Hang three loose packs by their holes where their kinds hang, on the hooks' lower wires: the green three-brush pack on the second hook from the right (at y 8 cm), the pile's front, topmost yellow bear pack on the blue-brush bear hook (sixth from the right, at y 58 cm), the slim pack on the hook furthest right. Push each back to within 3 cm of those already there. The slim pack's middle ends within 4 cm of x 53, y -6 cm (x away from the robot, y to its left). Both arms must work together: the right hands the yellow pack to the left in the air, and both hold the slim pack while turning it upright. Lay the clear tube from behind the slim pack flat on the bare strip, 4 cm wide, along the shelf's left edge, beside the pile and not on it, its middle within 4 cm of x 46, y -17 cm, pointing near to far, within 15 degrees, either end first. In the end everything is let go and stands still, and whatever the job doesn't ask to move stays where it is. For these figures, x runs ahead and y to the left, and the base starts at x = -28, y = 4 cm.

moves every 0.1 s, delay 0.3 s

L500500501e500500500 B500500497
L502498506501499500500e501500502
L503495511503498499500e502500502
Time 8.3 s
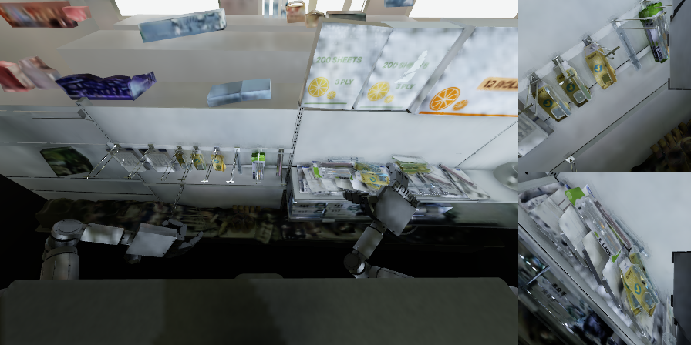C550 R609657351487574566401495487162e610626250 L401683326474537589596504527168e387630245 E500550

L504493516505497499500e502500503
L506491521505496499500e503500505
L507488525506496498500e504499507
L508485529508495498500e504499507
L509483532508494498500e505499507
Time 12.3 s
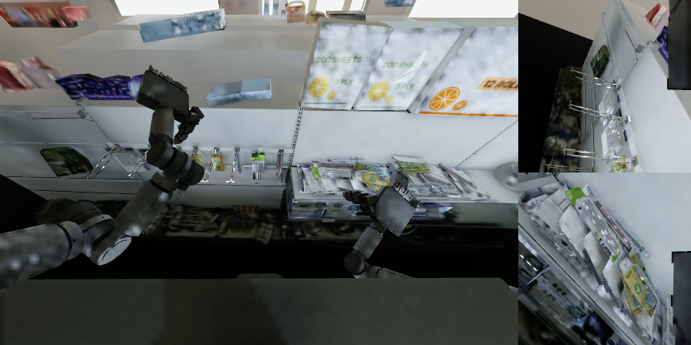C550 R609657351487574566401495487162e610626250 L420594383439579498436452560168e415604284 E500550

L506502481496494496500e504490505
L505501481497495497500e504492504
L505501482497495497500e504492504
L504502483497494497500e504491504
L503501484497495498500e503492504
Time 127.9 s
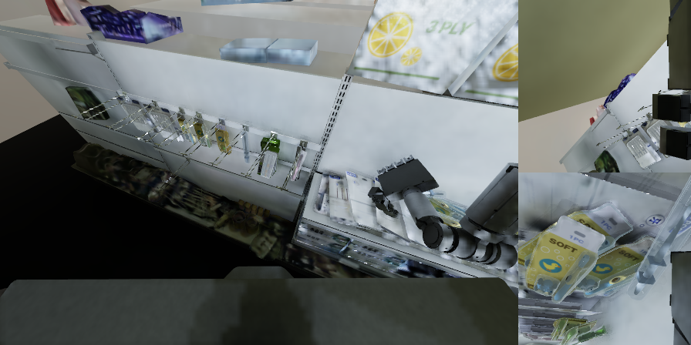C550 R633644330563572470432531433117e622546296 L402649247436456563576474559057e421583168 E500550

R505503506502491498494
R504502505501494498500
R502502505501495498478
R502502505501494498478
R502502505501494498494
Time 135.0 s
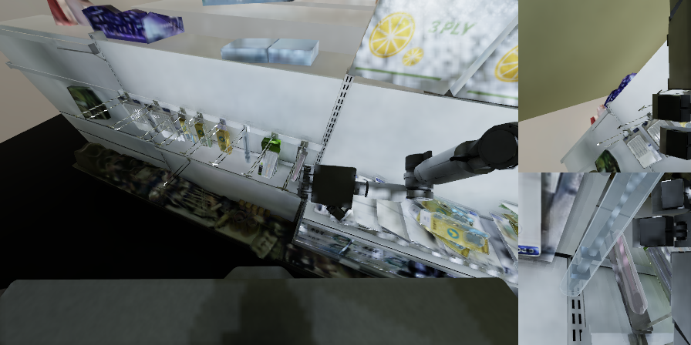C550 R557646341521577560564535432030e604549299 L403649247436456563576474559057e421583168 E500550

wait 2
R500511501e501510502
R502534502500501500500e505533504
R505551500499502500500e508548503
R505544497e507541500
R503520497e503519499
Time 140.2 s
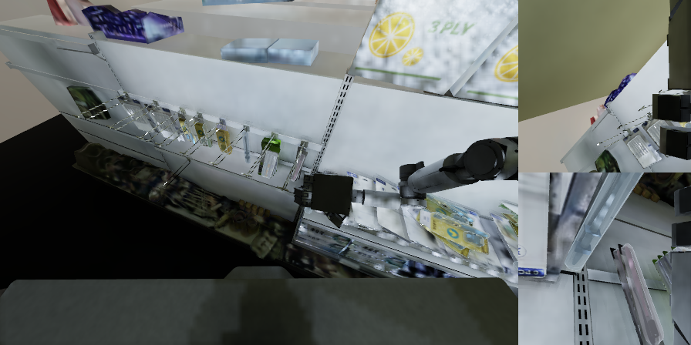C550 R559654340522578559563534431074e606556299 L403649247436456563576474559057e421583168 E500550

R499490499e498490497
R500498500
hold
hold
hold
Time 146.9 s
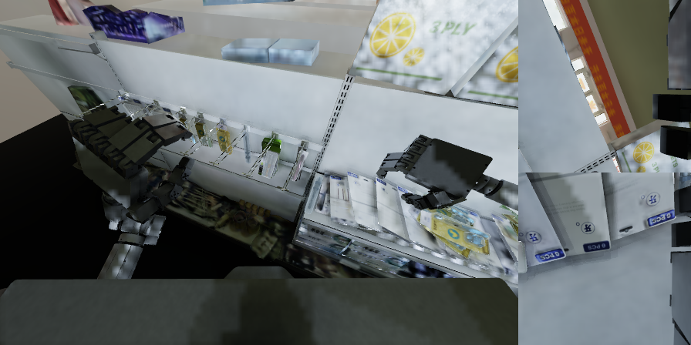C550 R624620331523593529505528404074e644531277 L458569319553521582488406532058e410627241 E500550

R568508460501526515500e534519446
R553516458501523517500e528525449
R538523459501520518500e522530453
R525526464501517517500e515530461
R513525471501513515500e510528470
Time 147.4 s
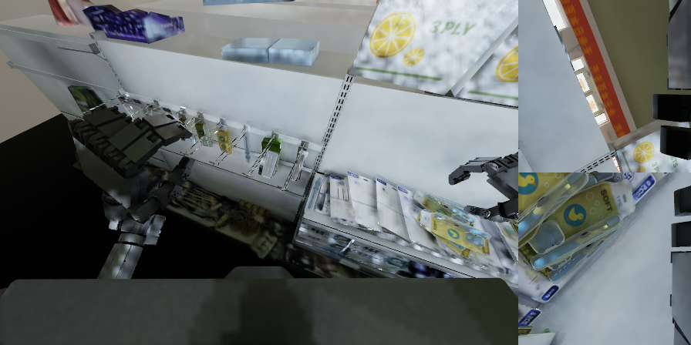C550 R667619316513597519452523415074e665536251 L458569319553522582488406532057e410627241 E500550

R505520480501509511500e506522478
R501512489501505507500e503513488
R500505496500502503500e501505496
hold
hold
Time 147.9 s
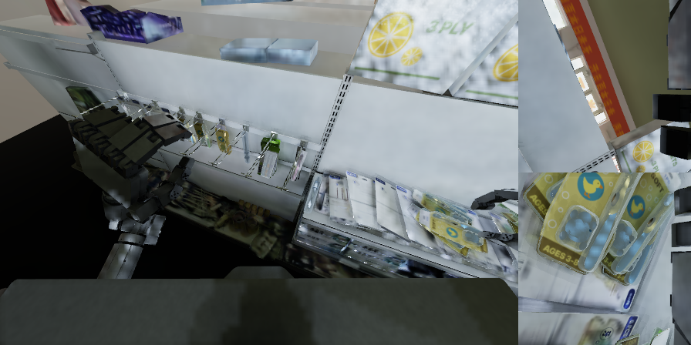C550 R677630301492598519429508430074e672549234 L458569319553521582488406532057e410627241 E500550

hold
hold
R502503501e501504497
R506510500501499500500e502515487
R512520499502498500500e502529477
R518529499e500540473
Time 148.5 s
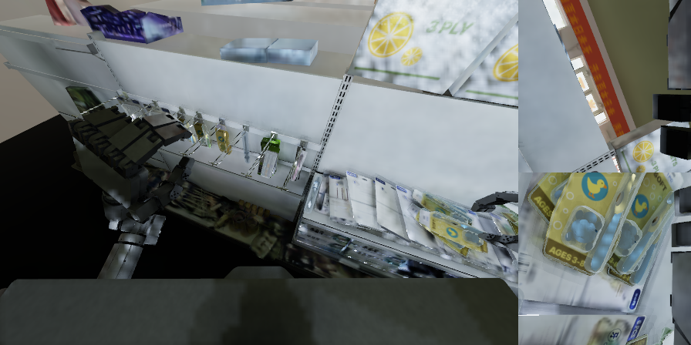C550 R677631300490598520428507431074e672552232 L458569319553521582488406532057e410627241 E500550

R521535496500503499500e497544476
R519535496499504499500e495539484
R510523498499503500500e495526492
R504509499e498510497
hold
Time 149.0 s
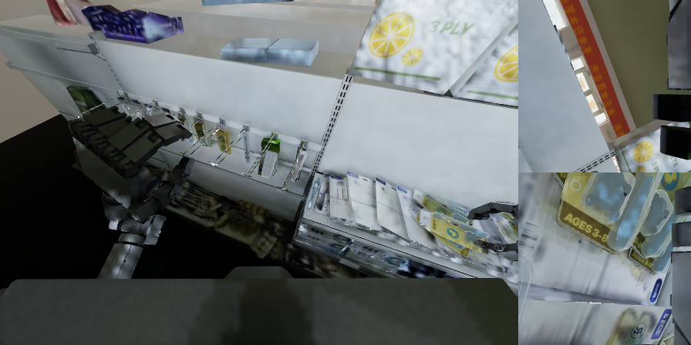C550 R684644299491598520428507431074e672566222 L458569319553521582488406532057e410627241 E500550

hold
hold
hold
R500501501501500500460
R500501502501500500460
R500500503501500499482
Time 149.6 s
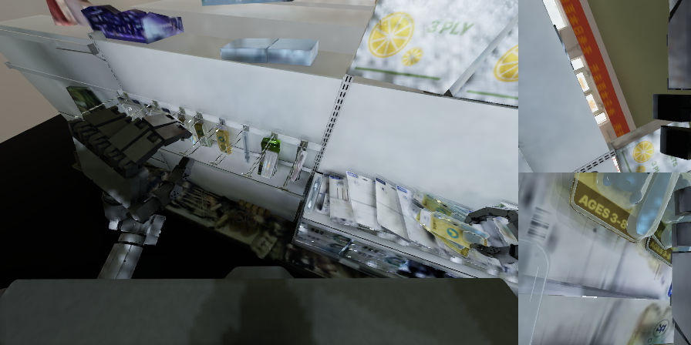C550 R687650298491598519426506433074e671572220 L458569319553521582488406532057e410627241 E500550

R500501503502500499491
R500501502502500499494
R500501502501500499494
R500501501500500500494
R500501500500500500504
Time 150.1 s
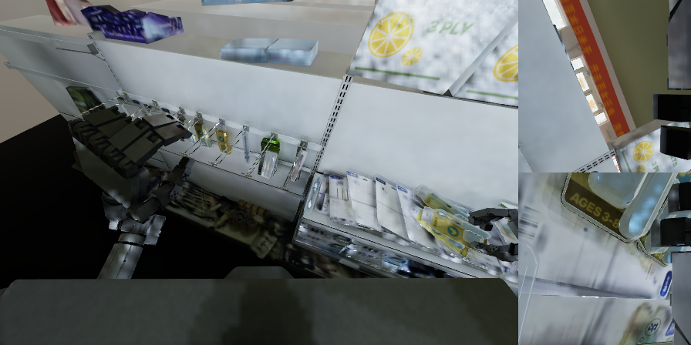C550 R687649300492597522426509433040e671574220 L458569319553521582488406532057e410627241 E500550

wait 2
R499494498e501495501
R497479492501499500500e504478504
R495466487e506463512
R493464487e505457521
R495471489e502464525
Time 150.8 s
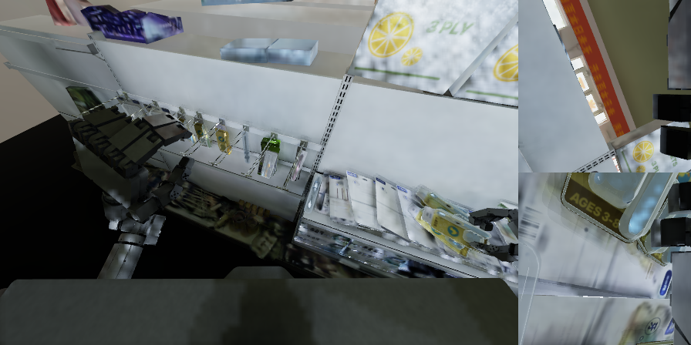C550 R687649299492597522426509434040e671573220 L458569319553521582488406532057e410627241 E500550

R497484493498500499500e500478519
R499495497e500491508
hold
hold
hold
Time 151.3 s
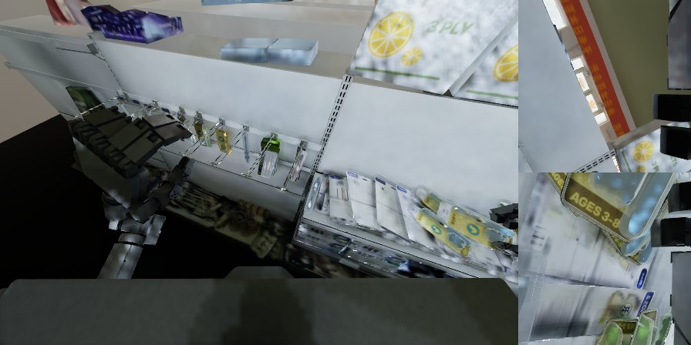C550 R685633294493597523426510433039e672555229 L458569319553521582488406532057e410627241 E500550

hold
R509481513505498495500e500496503
R527426542519492481500e498483512
R533358564534485464500e494468520
R517404540522490475500e495477513
R498385529525488472500e492472509
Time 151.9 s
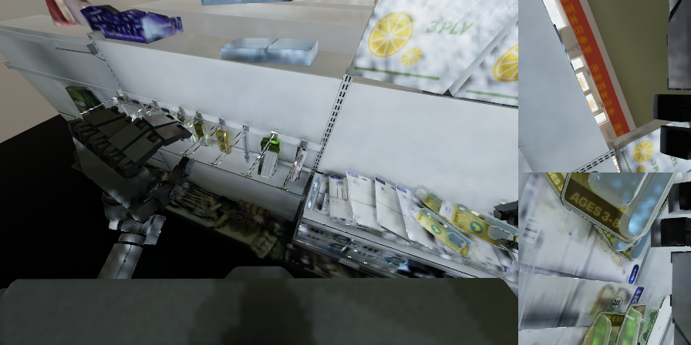C550 R688625298499596529429520432039e672552231 L458569319553521582488406532057e410627241 E500550

R478325523538480456500e485458508
R480388509523487470500e489471505
R472421495517490476500e490477500
R469425490517490476500e490479498
R484463495508495488500e494489499
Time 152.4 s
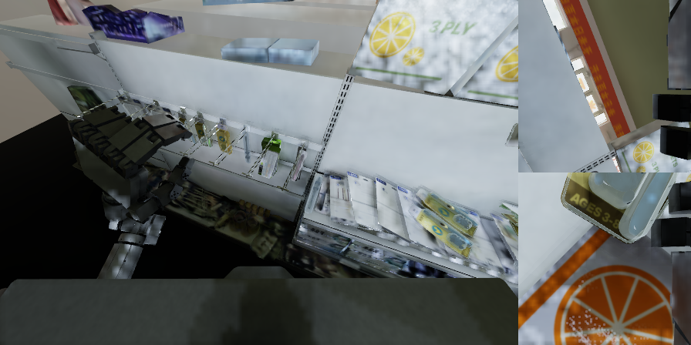C550 R690556318531555578478584450039e668537237 L458569319553521582488406532057e410627241 E500550

R497494499
hold
hold
hold
R499495502501500498500e499498501
